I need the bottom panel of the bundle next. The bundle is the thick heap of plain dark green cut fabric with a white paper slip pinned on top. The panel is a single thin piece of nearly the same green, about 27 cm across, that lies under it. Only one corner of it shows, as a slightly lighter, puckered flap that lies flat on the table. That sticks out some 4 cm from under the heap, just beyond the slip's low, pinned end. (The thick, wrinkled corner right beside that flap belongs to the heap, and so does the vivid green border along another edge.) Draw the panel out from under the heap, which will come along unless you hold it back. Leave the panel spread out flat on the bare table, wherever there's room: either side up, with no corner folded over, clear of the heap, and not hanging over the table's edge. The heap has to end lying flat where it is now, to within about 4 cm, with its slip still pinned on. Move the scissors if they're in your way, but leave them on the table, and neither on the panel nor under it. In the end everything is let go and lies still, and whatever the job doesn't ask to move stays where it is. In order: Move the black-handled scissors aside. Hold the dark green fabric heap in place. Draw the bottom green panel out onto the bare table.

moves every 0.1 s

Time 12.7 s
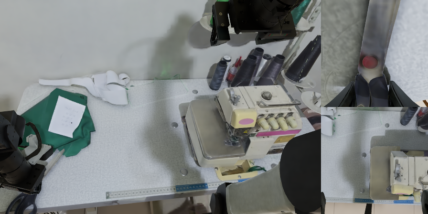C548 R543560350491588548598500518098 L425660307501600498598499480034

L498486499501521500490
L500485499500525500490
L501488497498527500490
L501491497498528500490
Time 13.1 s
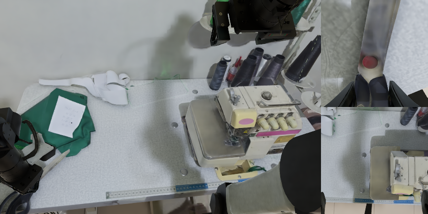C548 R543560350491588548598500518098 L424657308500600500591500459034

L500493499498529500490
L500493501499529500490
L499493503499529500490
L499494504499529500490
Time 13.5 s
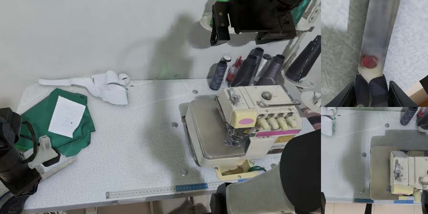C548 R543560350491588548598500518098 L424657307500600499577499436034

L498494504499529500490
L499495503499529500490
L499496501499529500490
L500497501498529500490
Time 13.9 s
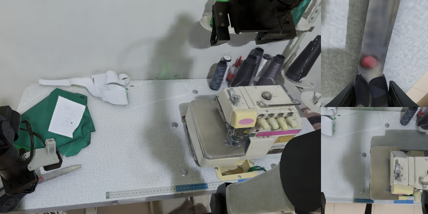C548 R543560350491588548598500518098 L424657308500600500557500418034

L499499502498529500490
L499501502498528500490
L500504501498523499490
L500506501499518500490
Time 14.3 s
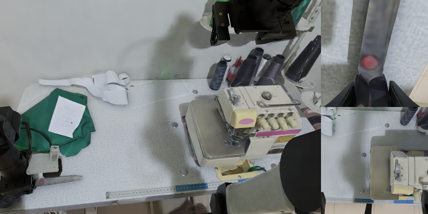C548 R543560350491588548598500518098 L424658308500600498535498406034

L499506503500514500490
L500507503500512500490
L500508501499511500490
L501506500499508499490
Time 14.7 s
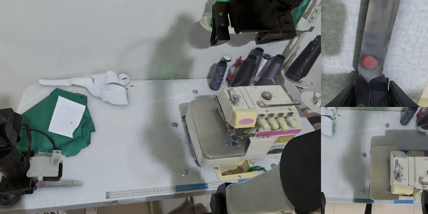C548 R543560350491588548598500518098 L423660309500600499525499403034

L501503499499506499490
L501501500499504499490
L502501499
L503500498
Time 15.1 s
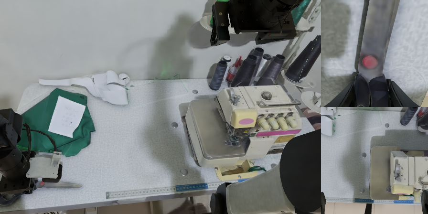C548 R543560350491588548598500518098 L423661310499600499521500402034

L503500498
L503500498
L503500498
L503500498
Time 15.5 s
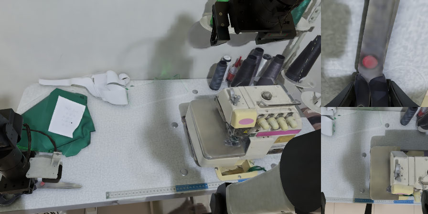C548 R543560350491588548598500518098 L423661309499600499521499402034

L503500498
L503500498
L502500499
L502500498
L502500498
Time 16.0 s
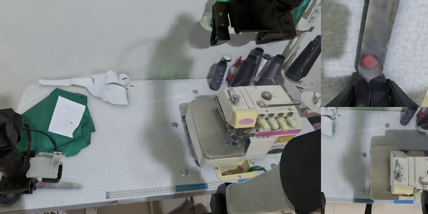C548 R543560350491588548598500518098 L423661309500600498520499402034

L502500498
L502500498
L501500499
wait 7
L501500499500500500521
L501500499500500500521
L500500499500500500519
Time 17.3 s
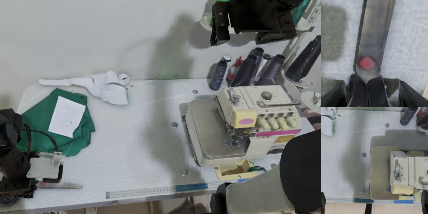C548 R543560350491588548598500518098 L424661309502600498520497402054

L497500500
L496500501
L497501501
L497500502
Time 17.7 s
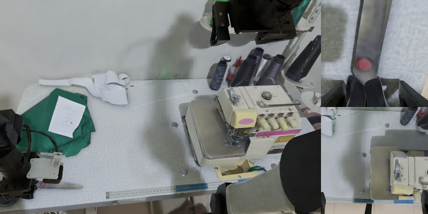C548 R543560350491588548598500518098 L424661308502600497520497402054

L496500503
L496500503
L497500503
L498500502
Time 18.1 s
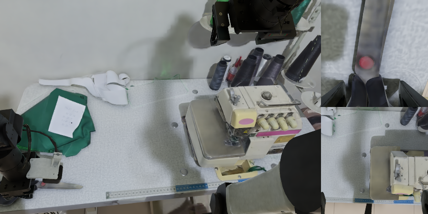C548 R543560350491588548598500518098 L424661309501600498520498402054

hold
hold
hold
R488508499498503500500 L500487500
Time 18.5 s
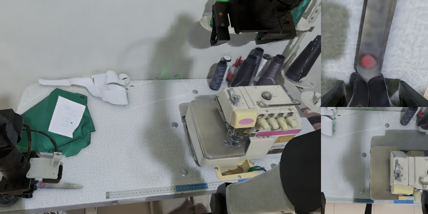C548 R543560350492588548598500518098 L423661309500600498520498402054

R475517497496506501500 L499473501
R477517497496506501500 L499473501
R478519497496510501492 L497469504500492500500
R478519499497514501492 L496470503498485499500
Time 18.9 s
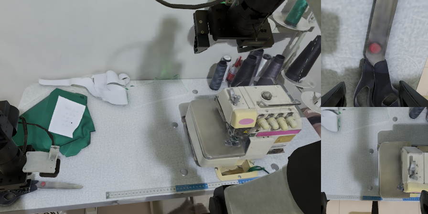C548 R534566349491590543599502516093 L423653311500600500523500403054

R480516498497511501495 L497476500497485499500
R479518498497513501494 L495472504498481499500
R477519499497515501495 L494470506498478499500
R481518499497512500500 L494474506498481499500
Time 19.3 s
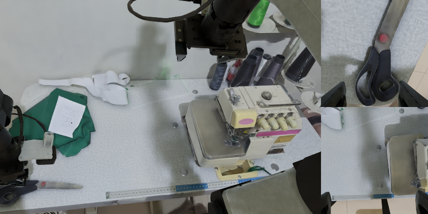C548 R525571347493591540600504509086 L421646313500600499538499408054

R479520500496513500495 L493477511499479500500
R477523502495514500495 L494481511498477499500
R480522501495511499500 L495485509498480499500
R478524500495512499495 L493489513499478499506
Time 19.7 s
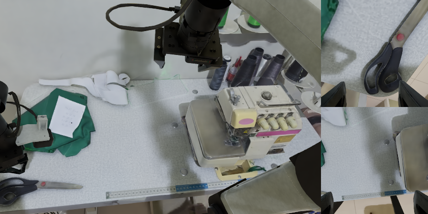C548 R517577346495593536600505500081 L419641317500600500555500416055

R477525499495514499495 L493493515498476499506
R481520499496511499500 L494494513498481499500
R479524499495512499495 L493494519499479499500
R477525499495513499495 L492494521499477499500
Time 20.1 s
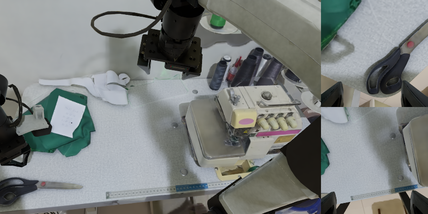C548 R509582346497595532599506491075 L418640322500600498569499428059

R480521498496511499500 L493495517499480500500
R478525498495511499495 L493495520500478500506
R477525498495513499495 L492494520500476500506
R481522498496510498500 L493495518500480500500
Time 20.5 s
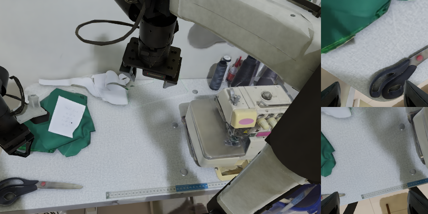C548 R500588344498596527598507483069 L416640328500600499582499443065

R477524497495511498494 L492495521500479500500
R475523498496512499495 L492495521499477499500
R480518498497510499500 L493496519499481500500
R476519499497510499495 L492495520500479500507
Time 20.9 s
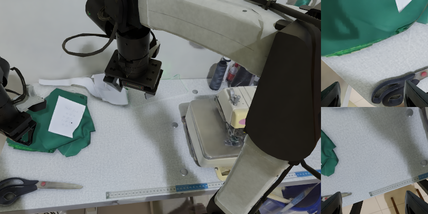C548 R492596343501598522597505475064 L414640335500600499591499459066

R473518500496512500495 L492495520499476500507
R477515500497509500500 L493495518499480500500
R474519498496510500495 L492496520500479500500
R473521495495511500495 L492496520499477499500
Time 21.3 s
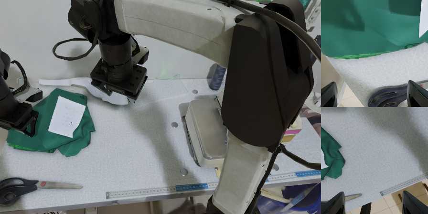C548 R484601343501598519594505467057 L412639341501600499597499476071

R477516495495509500500 L493496517499481500500
R474520494494509500495 L492495520499479500507
R472521494494510500495 L492495520499476500507
R477517494495509500500 L493496517499480500500
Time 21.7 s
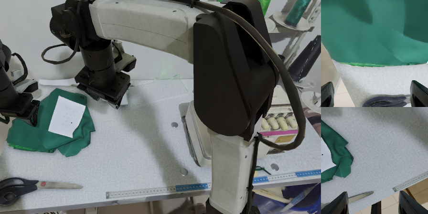C548 R474606343501599515591505459052 L409638348501600499600499496078

R474522492494509499495 L492496519499478500500
R473523492493510499495 L492496519499477499500
R477518494494509499500 L493496517499481499500
R477523492493509499494 L492496519499479500506
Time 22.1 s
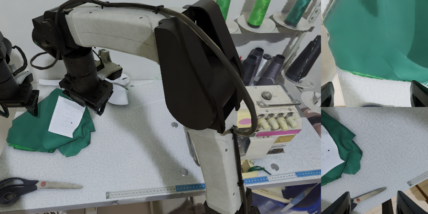C548 R465612342500599511588505452046 L407638354501600500599500514079

R476524491492510499495 L492496519498476499506
R480519492494508499500 L493497516499480500500
R479524491493509498495 L492497517499478500500
R480527489492510498495 L492497517498476499500
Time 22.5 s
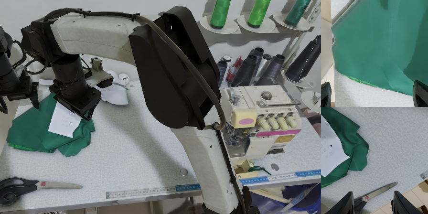C548 R457618341499600507583505445040 L406638361501600500595500533083

R476532491492510498494 L490496526499472499507
R477538490491510497500 L489497527499471499507
R480543490493507497500 L491500521498470499507
R483545492495505497500 L492503517497470499500
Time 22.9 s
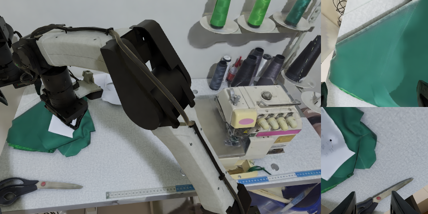C548 R449629340499600501579501439036 L402637371500600501583499556092

R490534493497503497500 L495503508497477499500
R492535495498502498500 L495512509497477499500
R494534496 L495517510498478499500
R496534496 L495519513499480499500
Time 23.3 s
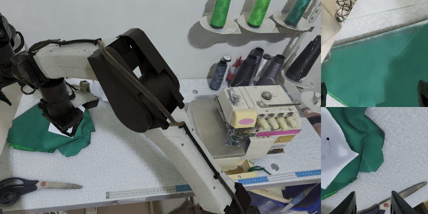C548 R445637341497600501578503437036 L401641375501600500570500572093

R501535493497500496500 L496521509499482499500
R504533492497500495500 L497518507499485500500
R505529492497500495500 L497515507500487500500
R506526491497500495500 L497513508501489500500
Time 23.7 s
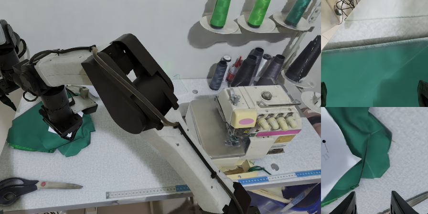C548 R443643341497600502578504437036 L401648376502600497560501580093

R507524491497500495500 L497511508502491501500
R508523490497500494500 L497510508502492501500
R509523490496500494500 L497509508502493501500
R509523490496500494500 L497511507501494500500
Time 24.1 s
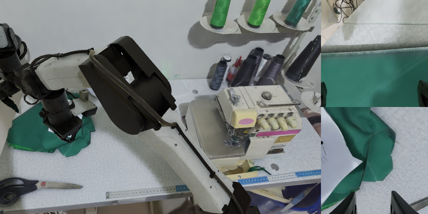C548 R443646341496600502578504437036 L400651377501600498554501584093

R509522490496500494500 L498511507501494500500
R509520490497500494500 L498509507501495500500
R509518490497500494500 L498504506502496501500
R510516490497500494500 L497501507502497501500
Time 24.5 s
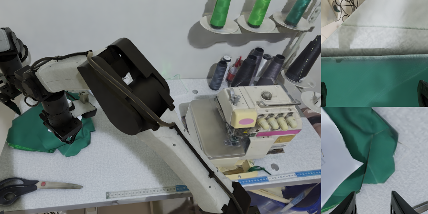C548 R442647342496600502577504437036 L400653377502600497552501586093

R511515490496500494500 L498500506
R512515490496500494500 L498500504
R512515490496500494500 L498500504
R511514490497500494500 L498500504
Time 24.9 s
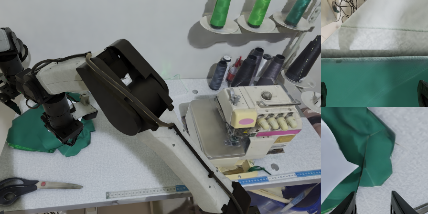C548 R443649341498600500577502437036 L400653377501600498551501586093

R508509493497500495500 L498500504
R505503495498500497500 L498500503
R503499498
R500496501
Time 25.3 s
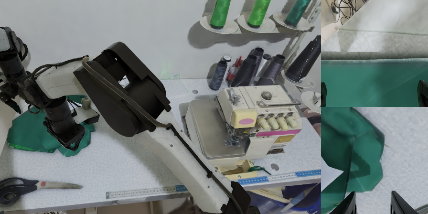C548 R445652339502600498578497437036 L400653378501600499550500587093

R499496501
R499496502
R498496502
R497497502
R497497502
R497497502
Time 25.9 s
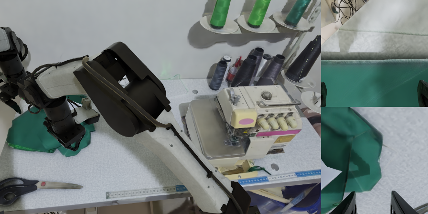C548 R445652339502600498578497437036 L400653378501600499550500587093

R498497502
R499498502
R499498501
R499498501
R499498501
R499498501
hold
L499505499
L499511499
L499516498
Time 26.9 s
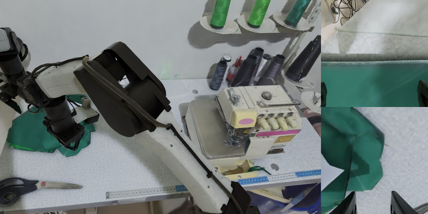C548 R445651339502600498578497437036 L400654379501600500550500587093

L499517497
L500519495
L500519495
L500517495
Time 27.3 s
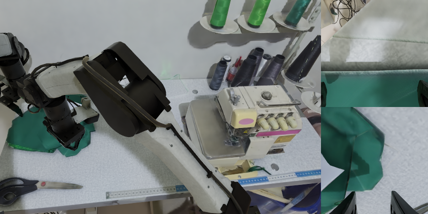C548 R445651339502600498578497437036 L399658379501600500550500587093

L500517496
L500517495
L501515495
L501515495
